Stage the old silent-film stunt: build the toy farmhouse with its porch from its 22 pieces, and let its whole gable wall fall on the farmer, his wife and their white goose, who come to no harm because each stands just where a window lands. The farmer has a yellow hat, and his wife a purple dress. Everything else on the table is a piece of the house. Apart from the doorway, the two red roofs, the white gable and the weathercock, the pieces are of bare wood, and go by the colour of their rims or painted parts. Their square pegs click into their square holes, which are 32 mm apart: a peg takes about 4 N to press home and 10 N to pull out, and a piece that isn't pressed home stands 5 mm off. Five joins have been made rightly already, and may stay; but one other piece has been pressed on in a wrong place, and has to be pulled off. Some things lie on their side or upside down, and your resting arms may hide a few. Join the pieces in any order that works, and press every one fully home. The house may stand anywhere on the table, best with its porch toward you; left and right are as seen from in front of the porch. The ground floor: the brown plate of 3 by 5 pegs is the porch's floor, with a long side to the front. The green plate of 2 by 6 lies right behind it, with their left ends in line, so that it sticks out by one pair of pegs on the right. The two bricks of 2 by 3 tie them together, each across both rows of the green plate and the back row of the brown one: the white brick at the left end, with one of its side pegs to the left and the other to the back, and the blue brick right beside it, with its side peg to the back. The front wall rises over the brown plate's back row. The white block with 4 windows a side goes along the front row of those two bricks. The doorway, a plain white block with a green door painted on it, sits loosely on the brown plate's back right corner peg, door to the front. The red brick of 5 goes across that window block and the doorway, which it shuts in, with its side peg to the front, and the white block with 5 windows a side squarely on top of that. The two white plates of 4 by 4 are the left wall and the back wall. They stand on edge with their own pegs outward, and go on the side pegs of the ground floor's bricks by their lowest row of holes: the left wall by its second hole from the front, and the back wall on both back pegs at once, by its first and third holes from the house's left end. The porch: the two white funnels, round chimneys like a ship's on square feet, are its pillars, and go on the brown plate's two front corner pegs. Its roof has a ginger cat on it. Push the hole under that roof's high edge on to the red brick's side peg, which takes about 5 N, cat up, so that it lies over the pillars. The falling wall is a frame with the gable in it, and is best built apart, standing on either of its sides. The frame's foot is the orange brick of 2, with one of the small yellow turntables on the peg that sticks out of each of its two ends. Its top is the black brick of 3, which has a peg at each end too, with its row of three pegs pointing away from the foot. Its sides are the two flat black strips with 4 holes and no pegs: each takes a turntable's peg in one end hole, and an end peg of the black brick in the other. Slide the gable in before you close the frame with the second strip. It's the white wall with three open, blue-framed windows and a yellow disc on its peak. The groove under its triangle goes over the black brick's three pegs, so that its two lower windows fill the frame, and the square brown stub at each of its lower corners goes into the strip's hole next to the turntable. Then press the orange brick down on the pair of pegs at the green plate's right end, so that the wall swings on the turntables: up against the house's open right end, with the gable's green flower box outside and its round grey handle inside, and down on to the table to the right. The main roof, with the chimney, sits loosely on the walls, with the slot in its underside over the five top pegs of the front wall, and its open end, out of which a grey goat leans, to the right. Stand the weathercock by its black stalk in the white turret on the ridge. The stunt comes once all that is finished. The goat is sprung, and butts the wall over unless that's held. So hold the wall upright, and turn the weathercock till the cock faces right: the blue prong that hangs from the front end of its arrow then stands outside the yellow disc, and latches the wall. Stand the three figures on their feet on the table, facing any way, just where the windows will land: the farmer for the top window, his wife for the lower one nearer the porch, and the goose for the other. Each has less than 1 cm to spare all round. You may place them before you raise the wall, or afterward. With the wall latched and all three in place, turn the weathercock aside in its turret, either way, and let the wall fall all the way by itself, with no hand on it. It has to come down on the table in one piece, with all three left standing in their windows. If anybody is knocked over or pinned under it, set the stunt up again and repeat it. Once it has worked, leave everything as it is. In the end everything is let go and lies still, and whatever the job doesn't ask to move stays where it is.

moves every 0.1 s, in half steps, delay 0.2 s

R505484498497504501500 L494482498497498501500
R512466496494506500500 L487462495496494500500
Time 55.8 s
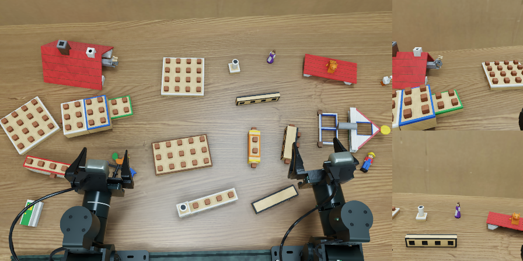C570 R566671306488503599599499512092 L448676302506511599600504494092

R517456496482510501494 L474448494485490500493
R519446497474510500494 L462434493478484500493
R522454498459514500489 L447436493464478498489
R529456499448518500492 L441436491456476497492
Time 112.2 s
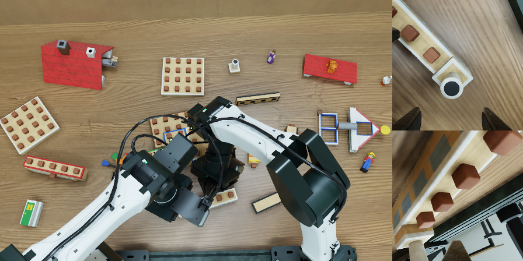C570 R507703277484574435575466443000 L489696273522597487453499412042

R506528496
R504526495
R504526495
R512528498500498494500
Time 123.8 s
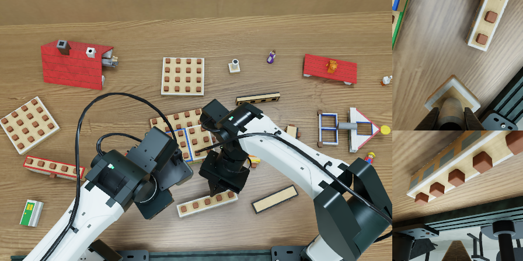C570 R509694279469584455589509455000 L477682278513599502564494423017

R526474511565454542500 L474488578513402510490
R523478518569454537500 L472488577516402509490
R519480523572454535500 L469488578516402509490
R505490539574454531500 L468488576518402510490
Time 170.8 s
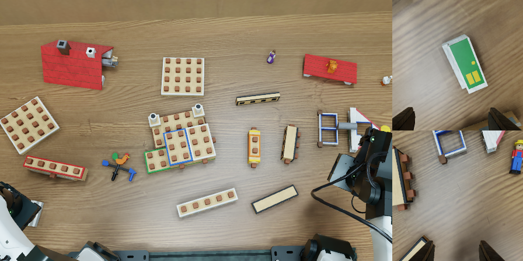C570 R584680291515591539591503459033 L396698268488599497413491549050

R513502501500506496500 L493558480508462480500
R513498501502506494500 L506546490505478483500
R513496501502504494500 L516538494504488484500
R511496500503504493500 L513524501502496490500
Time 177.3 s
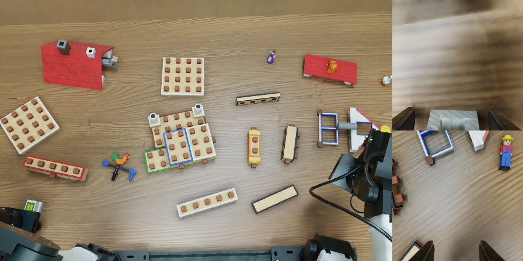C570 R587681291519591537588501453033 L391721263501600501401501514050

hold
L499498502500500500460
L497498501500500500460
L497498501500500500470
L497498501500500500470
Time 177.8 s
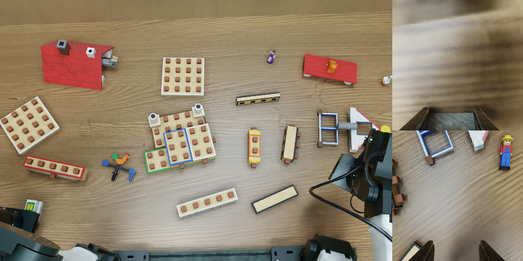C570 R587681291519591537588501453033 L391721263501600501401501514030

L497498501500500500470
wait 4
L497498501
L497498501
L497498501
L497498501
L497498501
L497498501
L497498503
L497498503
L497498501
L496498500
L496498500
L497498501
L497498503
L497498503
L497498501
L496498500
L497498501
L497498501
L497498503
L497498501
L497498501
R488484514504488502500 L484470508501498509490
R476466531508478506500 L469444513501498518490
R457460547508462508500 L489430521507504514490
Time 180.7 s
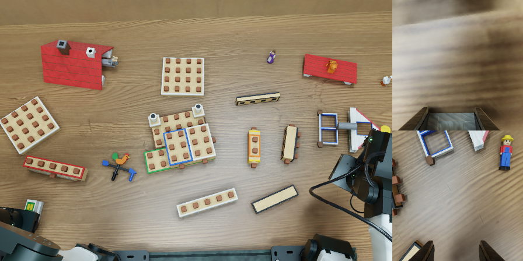C570 R587681291519591537588501453033 L391721263501600501401501514031

R443454559508450508500 L515432526510512506490
R419460568504434510500 L567446521509520493490
R404458575505424513500 L600456520511524483490
R388454577508416516506 L619454522517530481490
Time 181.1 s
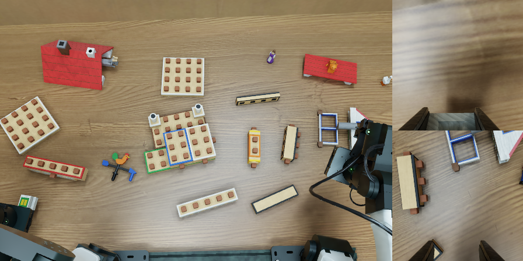C570 R580677296509590542595505469033 L392711265498600503402498518031

R379456573508412518506 L630458520519534480490
R371452565511410520505 L632460522523538477490
R365454558513408521500 L629460524523540475490
R360456550515408521500 L614454543528544475490
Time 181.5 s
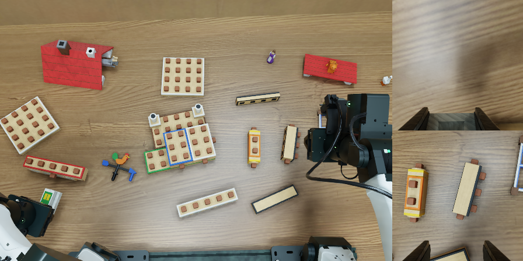C570 R563673308484591539599513510039 L410702268509599509406505534031

R359456543517410522500 L602444562533548473490
R356458533518412525505 L595448583531552463490
R353460525519414527505 L594454598528556453490
R353462514520414530505 L602460599524556447490
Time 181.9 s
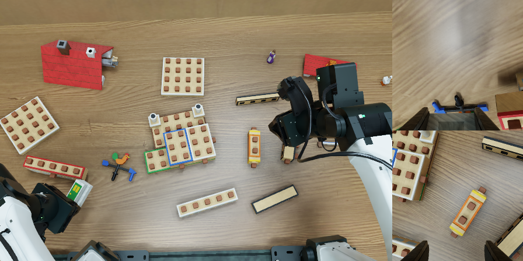C570 R545669315462587531586521547040 L426696272522596515417511555031

R352464505519414532500 L610456596527556446490
R354464495518416534500 L616448592529552447490
R353466488519418536500 L620448585527552446490
R355468478518420540500 L612452569521544450490
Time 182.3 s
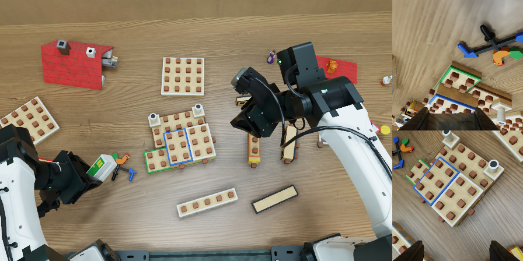C570 R519666318439578513550526582047 L443689290551585513446519582031

R356470470517422542500 L602456556517536455490
R369476467516430539506 L577464539513524464490
R378480464514436538506 L558472527508516471490
R402484470512452533500 L531490509502506479490
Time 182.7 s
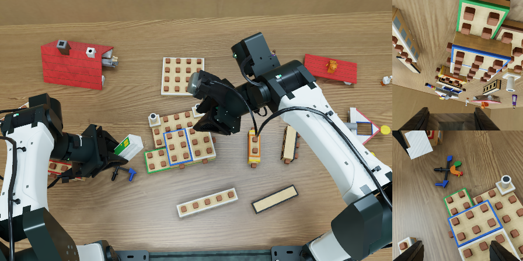C570 R496664315426567490510525596049 L459683301571570505474520594031

R421488476510462528500 L516504498498500484490
R455502479498478516500 L509506495496498490490
R475516481490488509500 L509508493495498491490
R490518494492496503500 L509508495495498491490
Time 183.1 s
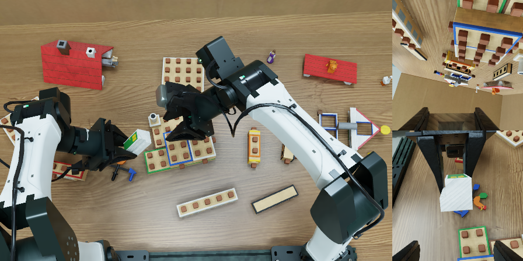C570 R481665309423558475484521597053 L463682303576565503480519596031

R496520498494498498500 L507508494494498493490
R498518499 L507506494494498493490
R497516501 L507506494494498493490
R497516501 L509506495494498493490
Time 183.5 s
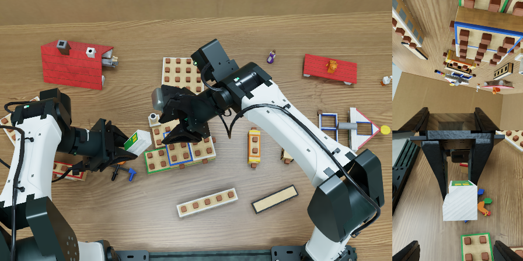C570 R480665308422557473482521596053 L464682302577564503480519596031

R497516501 L509506495494498493490
R497514501 L507506494494498493490
R497514501 L506506496494498493490
R498510499 L506506496494498493490
R498504499 L507506494494498493490
R498504499 L509506495496498494490
R498504499 L509506495496498494490
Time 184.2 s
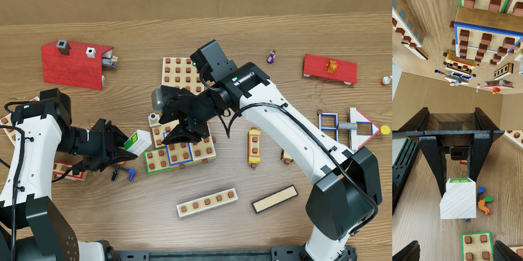C570 R480667309423557472482522596053 L464682302577564503480519596031

R498504499 L507506494494498493490
R498504499 L507506494494498493490
L506506496496498494490
L506506496496498494490
R497496501 L507506494494498493490
R497494501 L509506495494498493490
R497494501 L508506497496498494490
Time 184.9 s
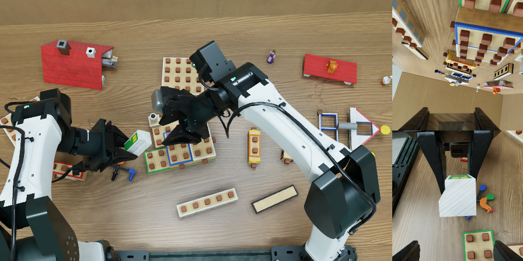C570 R480668308423557471482524595053 L464682302577564503480519596031

R497494501 L506506496496498494490
R497494501 L507506494494498493490
R497492501 L507506494494498493490
R497494501 L506506496496498494490
R499494502 L506506496496498494490
R499494502 L509506495496498494490
R499494502 L509506495496498494490
R499494502 L507506494494498493490
R499494502 L507504494494498493490
R499494502 L506504496494498493490
R499496502 L506504496496498494490
L506504496496498494490
L508504497496498494490
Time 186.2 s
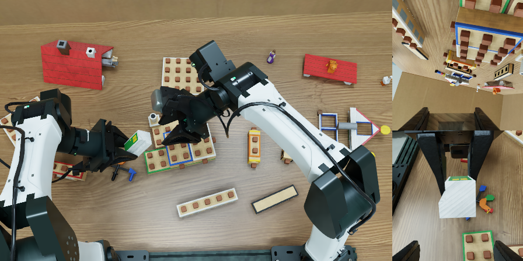C570 R480668308423557471481523596053 L464682302577564503480520596031

L508504497496498494490
R496484505506498502500 L506504496496498494490
R491470507512494503500 L506504496496498494490
R487474505514494502500 L506504496496498494490
R486490503513494501500 L508504497496498494490
R485522494502498494500 L506504496496498494490
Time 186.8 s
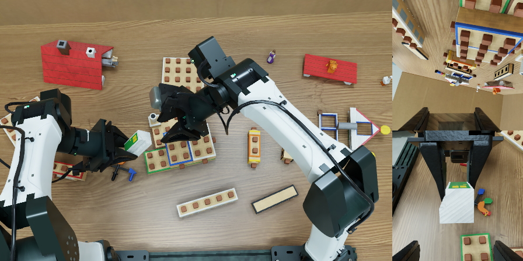C570 R479664309423557472480520596053 L464682302577564503480520596031

R486540492497502492500 L506504496496498494490
R486546492495504491500 L506506496496498494490
R495542491491506490500 L508504497496498494490
R495540491491506490500 L506504496496498494490
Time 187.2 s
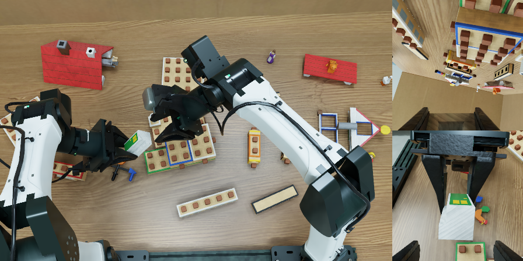C570 R476664308423557471476516596053 L464682302577564503480520596031

R492538494495506491500 L506504496496498494490
R490538492495504491500 L506504496496498494490
R491538490493504491500 L508504497496498494490
R492536492493506491500 L506504496496498494490
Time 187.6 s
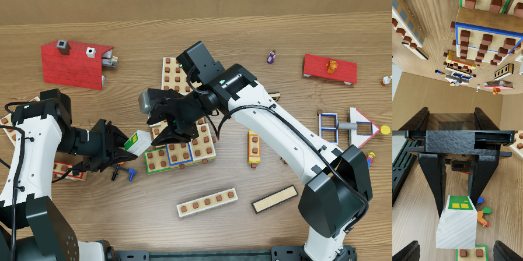C570 R474666308423557471477517596053 L464682302577564503480520596031

R492536492495506491500 L506504496496498494490
R494536493495506491500 L506504496496498494490
R498534495495506491500 L508504497496498494490
R502530496495506491500 L508504497496498494490
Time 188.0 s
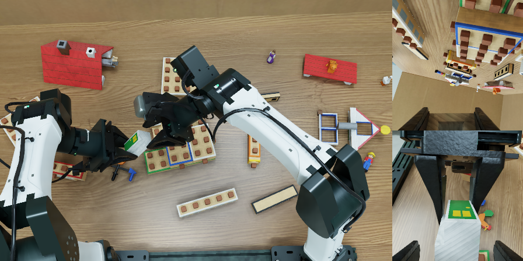C570 R471669306423557471476517596053 L464682302577564503480520596031

R505528498495506491500 L506504496496498494490
R505526498495504491500 L504506495496498494490
R505526498495504491500 L506506496496498494490
R504524500495504491500 L505504498496498494490
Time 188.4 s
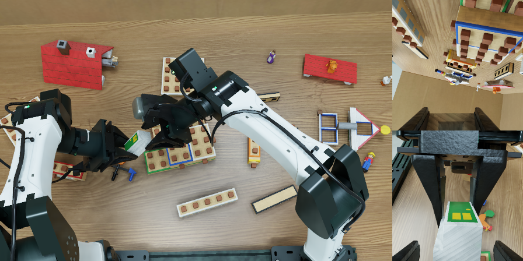C570 R470669306423557471477517596053 L464682302577564503480520596031

R505522498496504494500 L505504498495498496490
R505520498496504494500 L505504498
R505518498496504494500 L503506497
R505518498496504494500 L503504497
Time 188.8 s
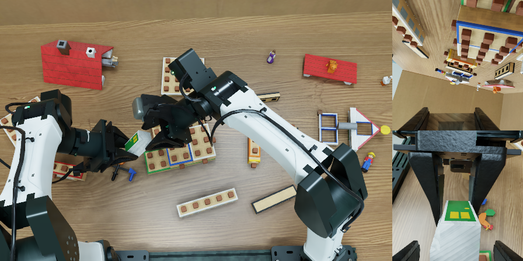C570 R470670306424557471477518596053 L464682302577563503480520596031

R505518498496504494500 L503504497
R505518498496504494500 L503504497
R505518498496504494500 L503504497
R505518498498504495500 L505506498
R503512499 L505506498
R502506501 L503504497495498496490
R500500500 L503504497495498496490
L503504497
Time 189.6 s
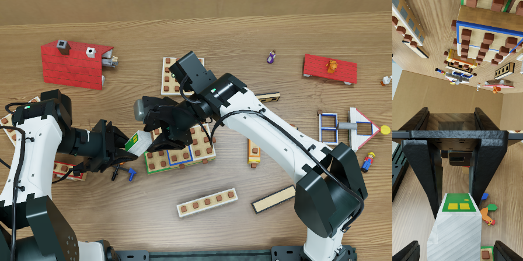C570 R471673306424559471479520596053 L464682302577563503480520596031

L503504497
L505504498
L505506498
L503504497
L503504497
L503504497
R500496500 L505504498
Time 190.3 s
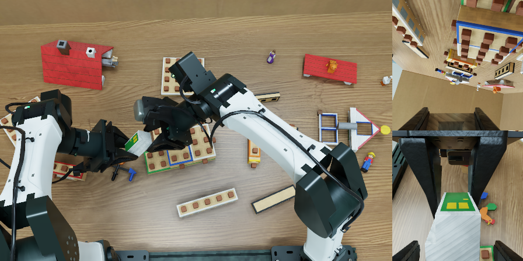C570 R471673306425559471479520596053 L464682302577563503480520596031

R500496500 L505506498
R500496500500500500460 L503506497
R500496500500500500460 L503504497495498496490
R500496500502500501469 L503504497
R501496503502500501471 L504504495495500496490
R502496501500500500471 L504504495495500496490
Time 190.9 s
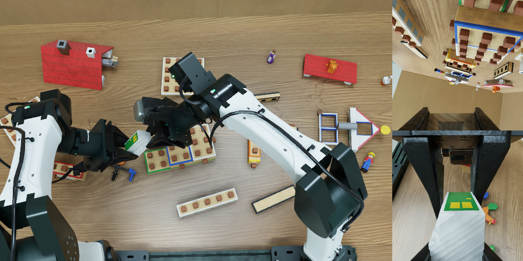C570 R471673306425559471479521596031 L464682302577563504480519596031

R500496500502500501471 L504504495495498496490
R499494502 L504504495495498496490
R501496503 L504504495495500496490
R500496500 L504504495495500496490
R499494502 L504504495495500496490
R502494501 L504504495495498496490
R500494500 L504504495495498496490
R500494500 L504504495495498496490
R500494500 L505504493
R500494500 L505504493495500496490
R501492503 L504502495
R501492503 L505502498
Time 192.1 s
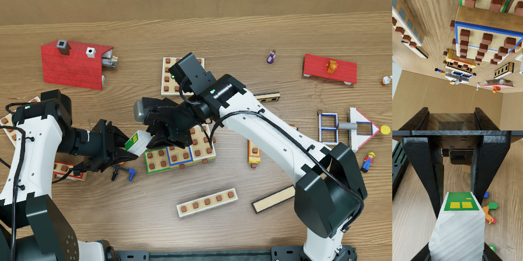C570 R471674306425559471480521596031 L464683302578563503480520596031

R499492502 L503500497
R499492502 L503500497
R499492502 L503500497
R499492502 L503500497
R499492502 L503500497
R499492502 L503500497
R499492502 L503500497
R499492502 L502500496
R499492502
R499492502 L502500496
R499492502 L503500497
R499492502 L503500497
R499492502
R499492502
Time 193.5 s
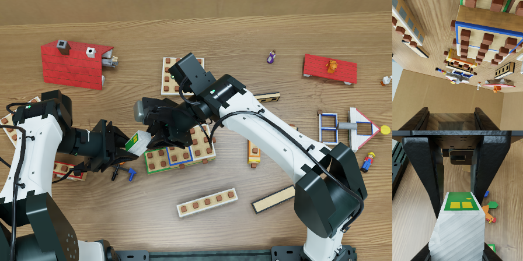C570 R471674306425560471480521596031 L464683302578562503481520596031

R499492502 L502500496498498499523
R499492502 L502500496498498499523
R499492502 L501500498498498499519
R500496500 L497500503
R500496500 L497500503
R500496500 L497502503
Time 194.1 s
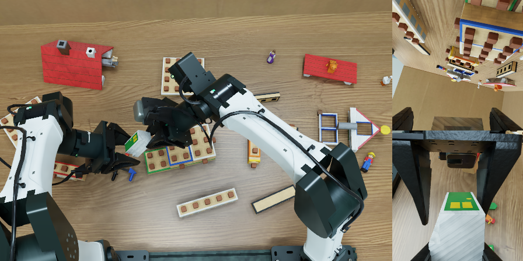C570 R471673306425560471479520596031 L465683302579561502480522595052

R500496500 L497502503
R500496500 L495502502
L495502502
L495502502
L495502502
L497502503
L497502503
L495502502
L495502502
L495502502
L495502502
L497502503
L497502503
L495502502
L495502502
L495502502
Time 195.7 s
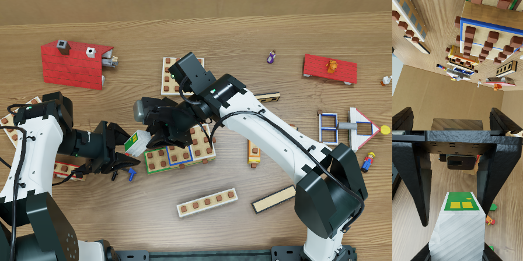C570 R471673306425559471479520596031 L465683302580560502480523595052

L497502503
L497502503
L495502502
L495502502
L495502502
R498488504504498502490 L486494507505502509500
R494476508507496503490 L476484512506502511500
R495478507507496503490 L462474512508504512500
R499496502 L450470516512504514500
R507524494496498494490 L439468511519508517500
R510538491490500492490 L433464509524512521500
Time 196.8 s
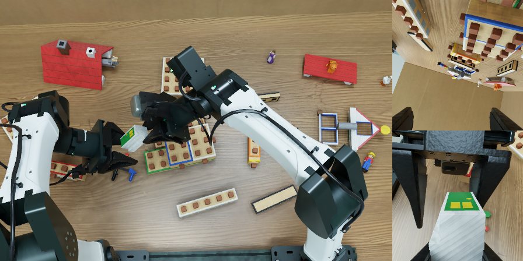C570 R470668307423558473478516596031 L463679301580560501479526594052

R510536491490500492490 L430454501541518530500
R509536489492500492490 L432446496555524540500
R505528493491504490490 L434448492565532551500
R500516500490508487490 L434446492575536559500
